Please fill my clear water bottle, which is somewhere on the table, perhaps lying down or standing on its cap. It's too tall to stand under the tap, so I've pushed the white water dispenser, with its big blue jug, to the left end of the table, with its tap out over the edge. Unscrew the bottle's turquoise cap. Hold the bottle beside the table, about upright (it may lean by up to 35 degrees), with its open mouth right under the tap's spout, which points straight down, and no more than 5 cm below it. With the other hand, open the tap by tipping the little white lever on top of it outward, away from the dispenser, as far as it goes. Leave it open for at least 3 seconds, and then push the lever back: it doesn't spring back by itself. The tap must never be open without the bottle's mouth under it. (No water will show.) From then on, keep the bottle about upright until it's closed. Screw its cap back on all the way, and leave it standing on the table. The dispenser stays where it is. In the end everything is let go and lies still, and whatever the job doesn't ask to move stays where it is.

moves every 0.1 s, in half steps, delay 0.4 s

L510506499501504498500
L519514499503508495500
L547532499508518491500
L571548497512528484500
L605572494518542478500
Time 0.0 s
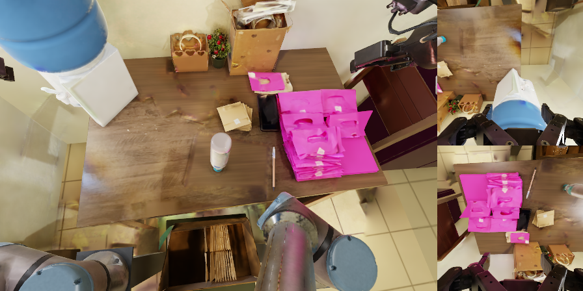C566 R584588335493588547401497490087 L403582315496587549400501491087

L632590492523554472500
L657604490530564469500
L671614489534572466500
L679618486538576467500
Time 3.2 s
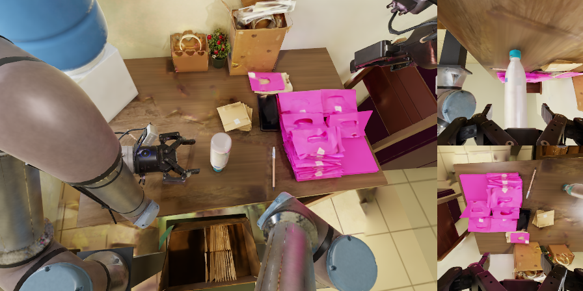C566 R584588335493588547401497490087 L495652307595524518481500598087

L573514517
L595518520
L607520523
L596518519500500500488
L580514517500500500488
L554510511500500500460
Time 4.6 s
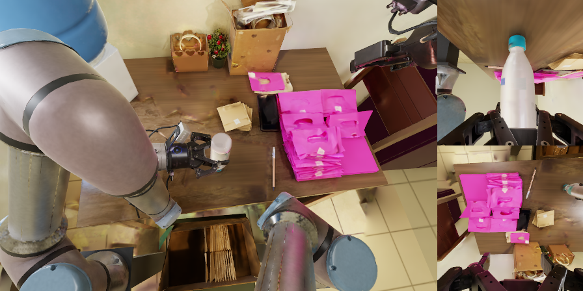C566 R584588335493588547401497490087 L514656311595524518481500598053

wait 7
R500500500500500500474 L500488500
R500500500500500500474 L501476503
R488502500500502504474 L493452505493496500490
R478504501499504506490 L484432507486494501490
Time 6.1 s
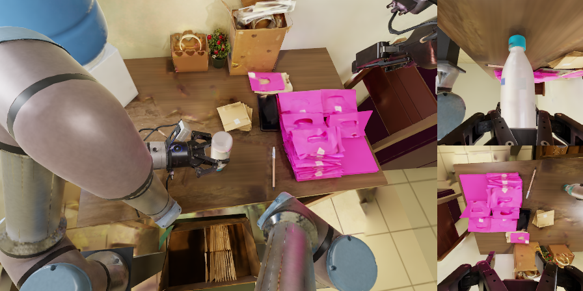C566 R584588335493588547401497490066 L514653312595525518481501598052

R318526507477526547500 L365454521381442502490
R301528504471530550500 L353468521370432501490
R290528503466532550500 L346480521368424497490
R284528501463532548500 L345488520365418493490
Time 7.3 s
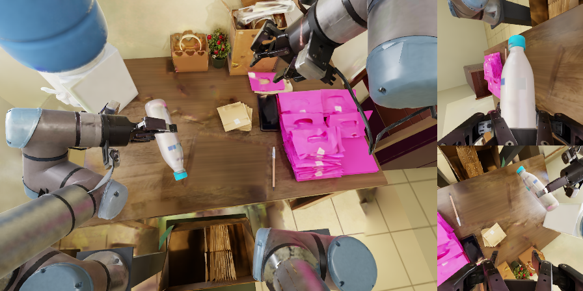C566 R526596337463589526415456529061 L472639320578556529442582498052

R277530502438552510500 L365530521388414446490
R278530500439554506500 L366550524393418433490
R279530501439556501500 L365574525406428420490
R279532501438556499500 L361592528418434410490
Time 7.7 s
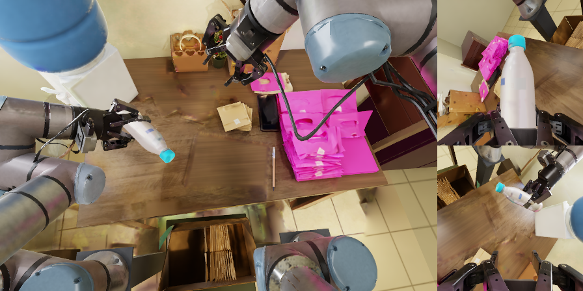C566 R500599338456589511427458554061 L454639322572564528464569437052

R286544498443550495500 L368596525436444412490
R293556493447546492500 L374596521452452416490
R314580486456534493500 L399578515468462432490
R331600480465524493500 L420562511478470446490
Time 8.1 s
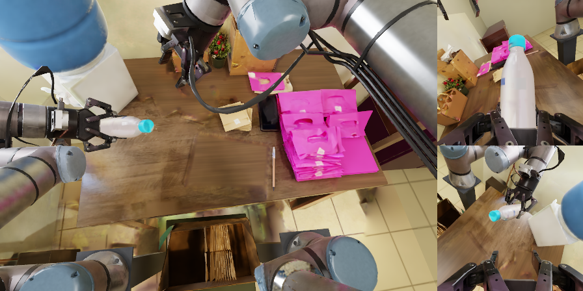C566 R474603338454589498443472578061 L438645325578557526505536407052

R364610476477510496500 L448540506488480465490
R391614473486502496500 L467524504494488478490
R422598475492496498500 L483512502497494489490
R445580479497496498500 L492506502499498495490
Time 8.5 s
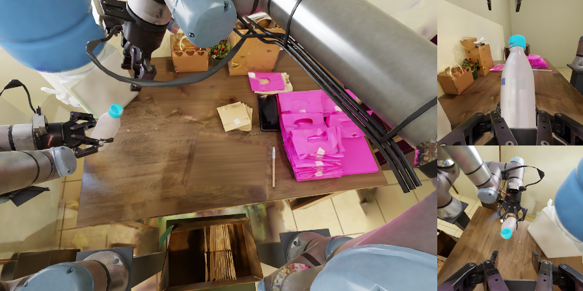C566 R449609338455588487459493591061 L424656327588535533533507406052

R467554485 L496502502
R481534489
R490520494
R495512497
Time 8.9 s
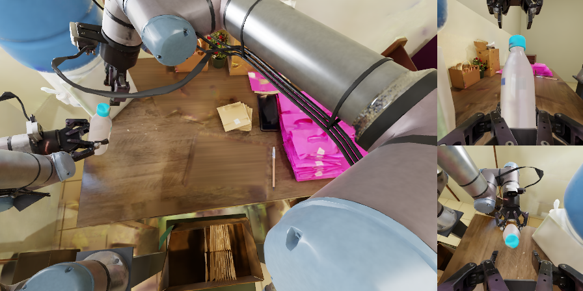C566 R434623335456588481462500592061 L419660328589526538539499408052

R497508498
R499506497
hold
hold
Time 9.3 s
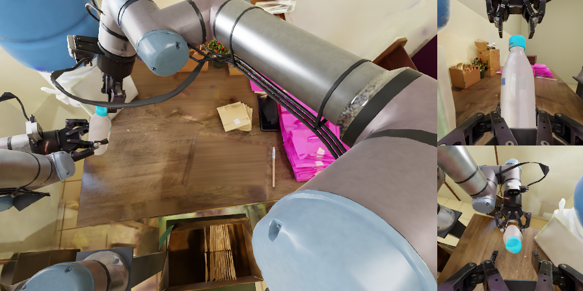C566 R432627334457588481461501592061 L419660328589525538539499408052

hold
hold
hold
hold
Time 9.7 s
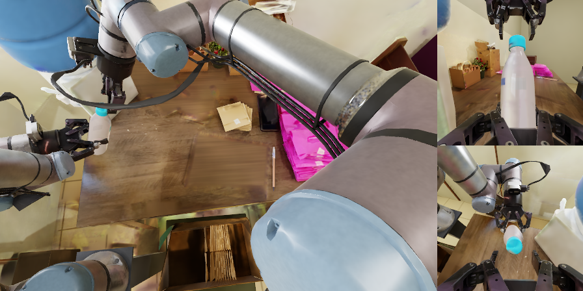C566 R432627334457588481461501592061 L419660328589525538539499408052

R490504497500500500486
R483512493500500500486
R474518489501500498486
R470524487
R469524486
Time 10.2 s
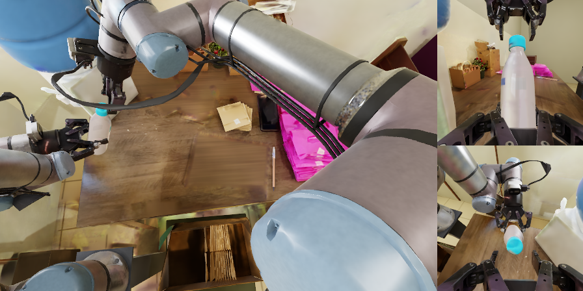C566 R432628334457588480461501592061 L419660328589525538539499408052

R469524486502500497500
R472520488
R479514492501500498460
R486508496501500498460
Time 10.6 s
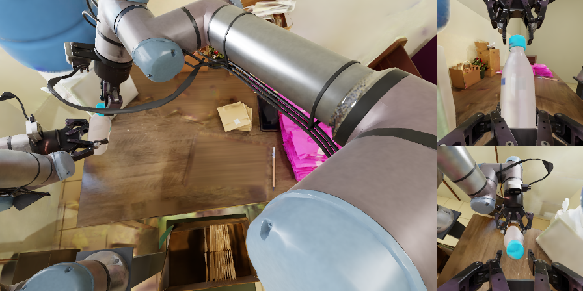C566 R429630332457588481461501592047 L419660328589525538539499408052

R493502500500500500460
R496500500
R498498499500500500467
R498498499500500500467
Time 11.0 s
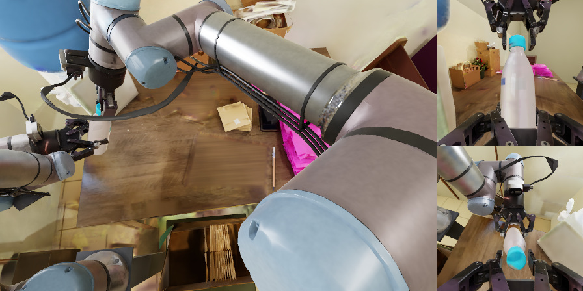C566 R426633331458589481461501592047 L419660328589525538539499408052

R498498499500500500467
hold
hold
hold
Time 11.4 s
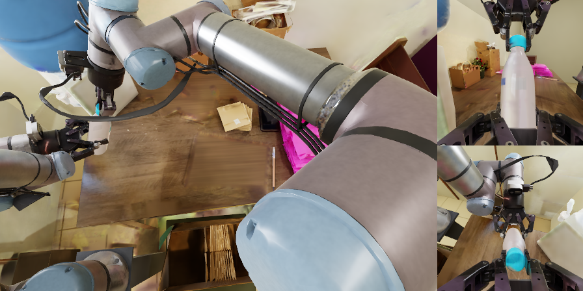C566 R425633331459589481461501592032 L419660328589525538539499408053

hold
R502498501507486504490
R503494502513470505490
R503494502531432514490
R503494502548398521490
R503496502560372528490
R502496504567354532490
R502496504573346533490
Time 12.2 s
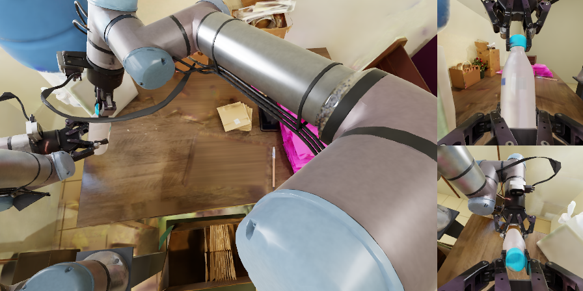C566 R425632331459589481454498589032 L419660328589525538539499408053

R502496504575342534490
R502494504563364530490
R502492504555384525490
R508484507542410520490
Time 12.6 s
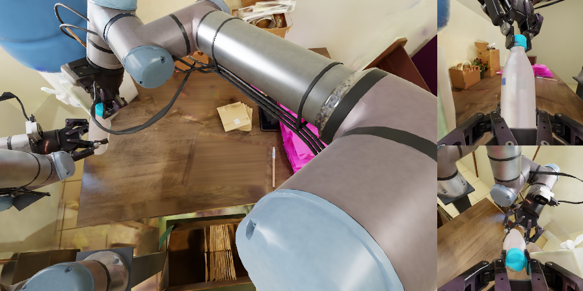C566 R425632330459589481421476556032 L419660328589525538539499408053

R511478509533430515490
R521460512522454510490
R528442516515472506490
R524448514509484505490
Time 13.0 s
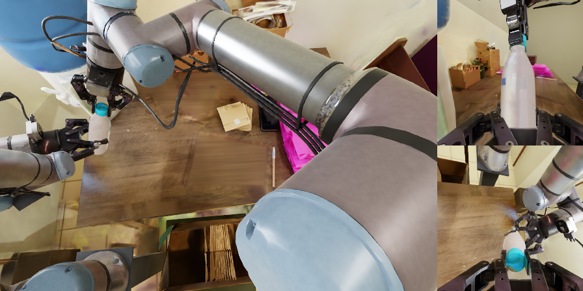C566 R425632331459589481410457491032 L419660328589525538539499408052

R519460511505492503490
R512474507
R507486504
R505490503
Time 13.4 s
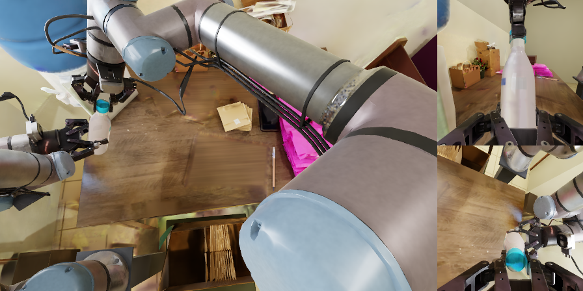C566 R428628332459589480416455471032 L419660328589526538539499408052

R502494504
R502494504
R501496503
hold
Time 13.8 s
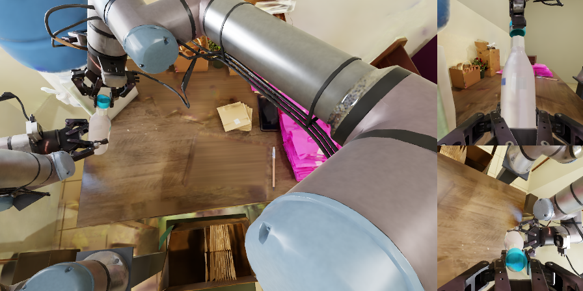C566 R429625332459589481417454469032 L419660328589526538539499408052

hold
hold
hold
hold
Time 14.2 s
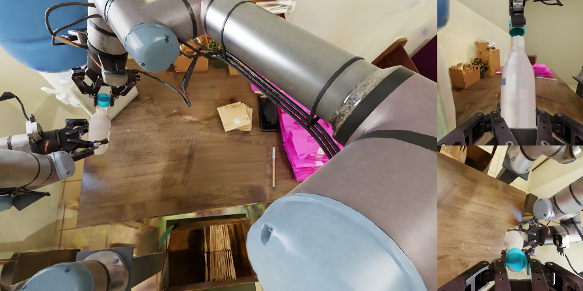C566 R429624333458589481417454468032 L419660328589525538539499408052

L488502500500496500490
L478502501500494500490
R494504499504500500490 L450506503500486500490
R488504497510498499490 L424510504500480500490
R469508498525494501490 L385514507500472500490
R454512496537492501490 L353518507500464500490
R429514495555490504490 L327522508500460500490
R408512495569490508490 L309524506500458500490
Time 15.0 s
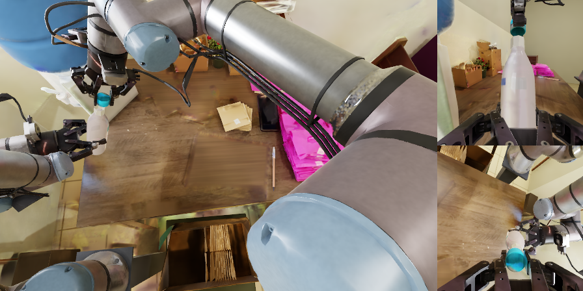C566 R429624333458589482417454468032 L415661328588525541542499409052

R387510495582492513490 L309536506500460500490
R374508494588496519490 L314546505500462500490
R365506493591502527490 L338574507500468500490
R360504490592506533490 L359596511500474500490
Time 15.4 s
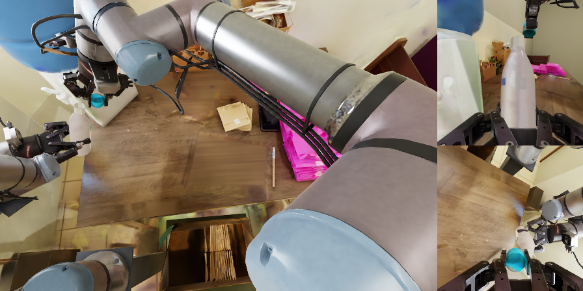C566 R422626333458591496419460458032 L397663329581525553555499417052

R359500487589514542490 L393628516500482500490
R360498486586518548490 L420652523500490500490
R366500491579524555490 L445662539500498500490
R374504498572530558490 L462664554
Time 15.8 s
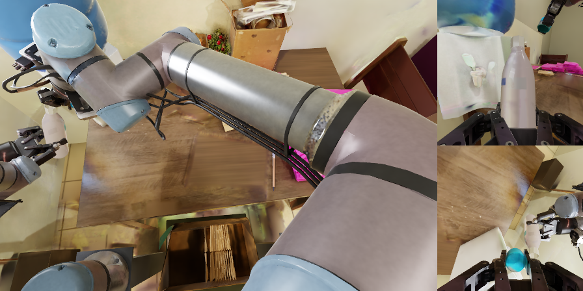C566 R409626333452584524422471445032 L378668330573525564566499425052

R388516513562534560490 L473646566500506500490
R401524528554536562490 L483624573500508500490
R421536540542534555490 L489592566500508500490
R440544548533530547490 L494566559500508500490
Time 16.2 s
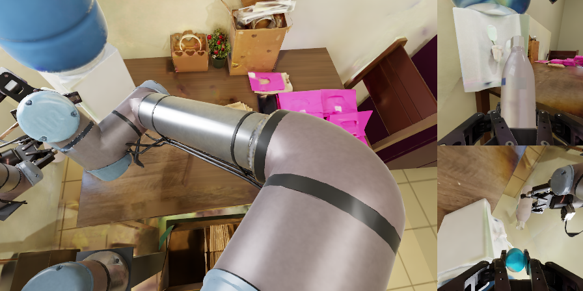C566 R389626332440555558423478441032 L366687334569525568570499429052

R458542545522522534490 L497540540500506500490
R468538539515516522490 L498524527
R479528527508510514490 L501512514
R487520518505506507490 L500506507
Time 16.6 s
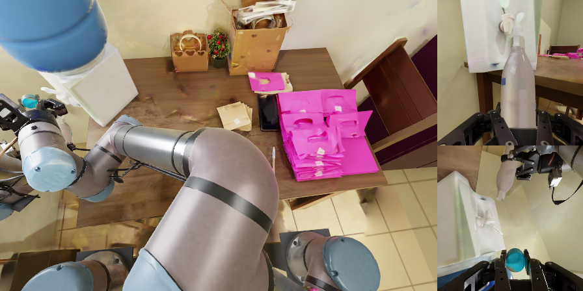C566 R377628336439525576421471446032 L364702342571525565568499427052

R492512509 L500502504
R497508505
R499506502
R500506500
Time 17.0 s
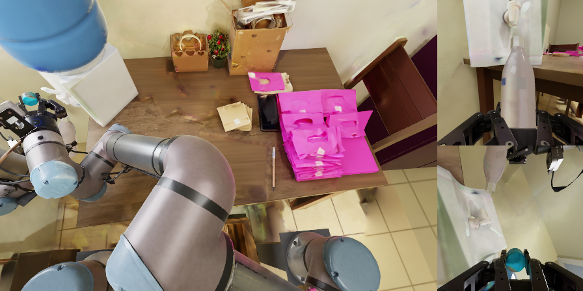C566 R374632341443515581421466450032 L364704345572525564567499426052

R500504500
hold
hold
hold
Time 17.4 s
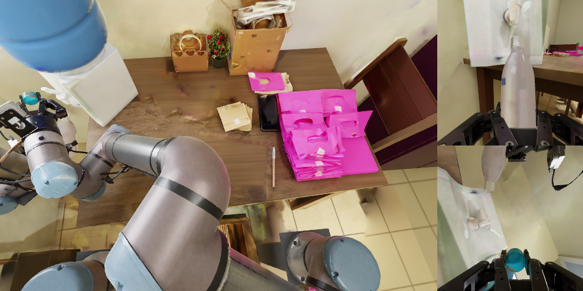C566 R373632342443514581420466450032 L364704345572525564567499425052

hold
R497502505 L502498504
R494502510 L507496508500502500490
R487504527 L514490520500506500490
R482506543 L520486530500508500490
R477508559 L526480538500510500490
R472508567500502500490 L528476544502510501490
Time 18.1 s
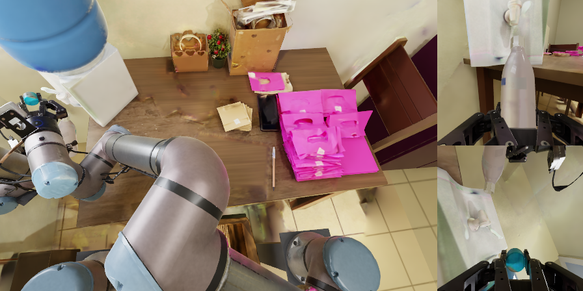C566 R373633342443514581420466450032 L364704345572525564567499425052

R470510571 L525478540500510500490
R472510572 L522482534500508500490
R476508560 L515486522
R482506550500502500490 L508490514
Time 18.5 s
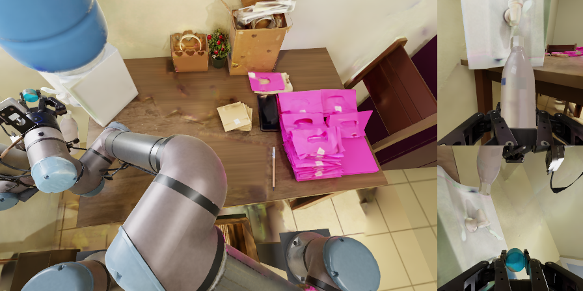C566 R371634347443514581420466450032 L367703349575525562564498423052

R487504534 L504494509
R492502521 L501496505
R496502514 L501496503
R499502509
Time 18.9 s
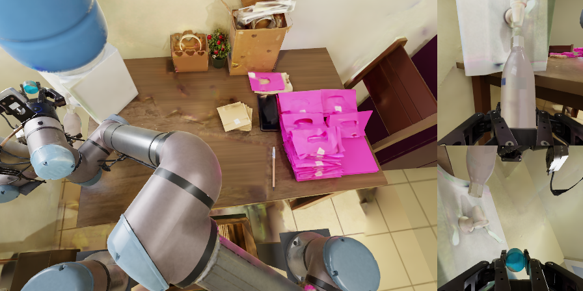C566 R367635354444514581420466450032 L369701352577525559562498421052

R501502505
R500500504
hold
hold
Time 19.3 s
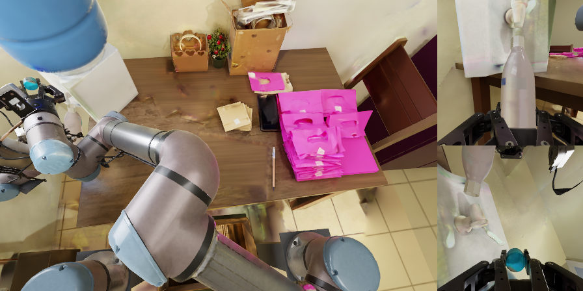C566 R366635357444514582420466451032 L369701353577525559561498421052

hold
hold
hold
hold
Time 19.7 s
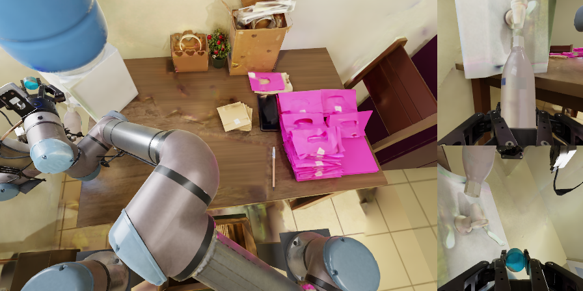C566 R366635357444514582420466451032 L369700353577525559561499421052

R500508500
R501514503
R498522496500498500490
R495528493500494500490
R491532488500490500490
R488536484500488500490
R489538482500486500490
R489538482500486500490
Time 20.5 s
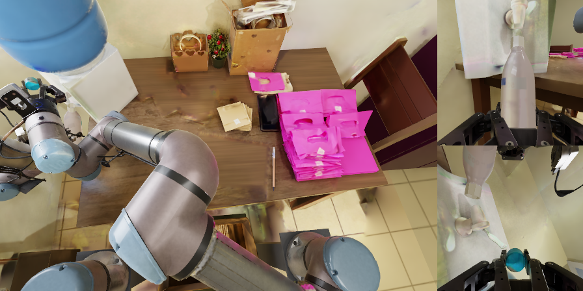C566 R366637357444514582420466451032 L369700353577525559561498421052

R491534483500488500490
R493532484500490500490
R495524488500492500490
R496516491
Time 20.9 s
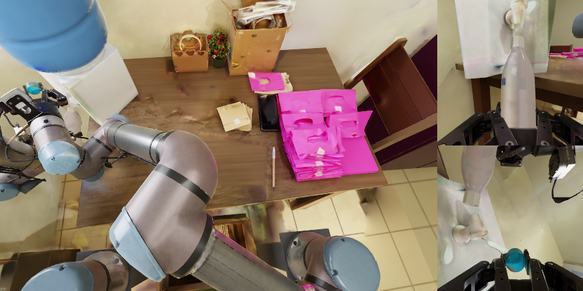C566 R365640356440514579422466447032 L369700353577525559561498421052

R499510495
R498510496
R498510496
R498510496
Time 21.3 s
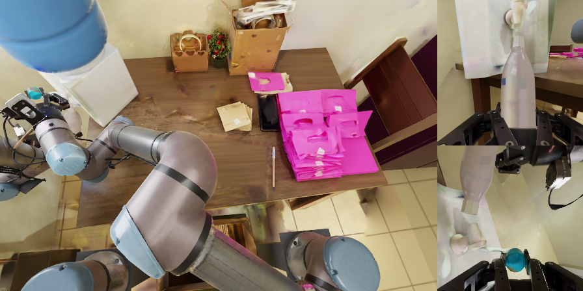C566 R364643354437513576425466443032 L369700353577525559561498421052

R498510496
R498510496
R498508496500498496490
R499506495501498494490
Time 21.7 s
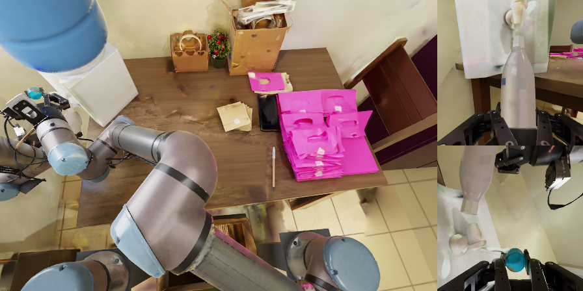C566 R364643354436513576425466443032 L370701353577525559561498421052

R497502494503496490490
R497498494504494486490
R494494490506490482490
R493490489507488481490
R492486486510486478490
R492484486510484478490
R491484483511484477490
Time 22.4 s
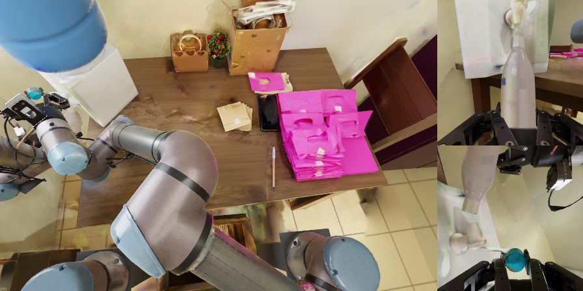C566 R364643354436514575425469442032 L370701353577525559561498421052

R490486481512482475490
R487490479512482475490
R486494476512480475490
R486500476511480477490
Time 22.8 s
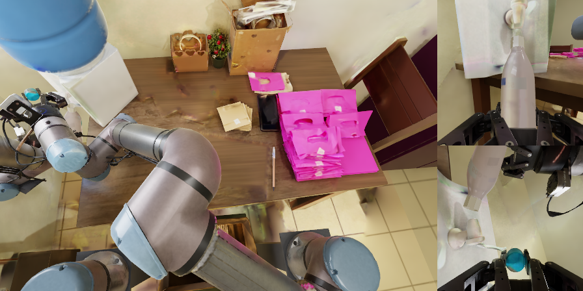C566 R362642352432518571426479436032 L370701353577525559561498421052

R488502477511480477490
R492508479510482478490
R492510482509482480490
R496514484508484482490
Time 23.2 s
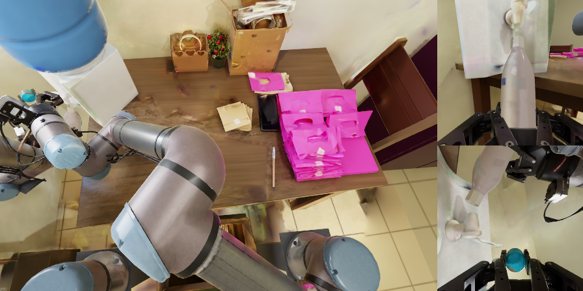C566 R361642350429521568429488430032 L370701353577525559561498421052

R496516486508486482490
R499520490506488482490
R502522492506488482490
R503524495505488484490
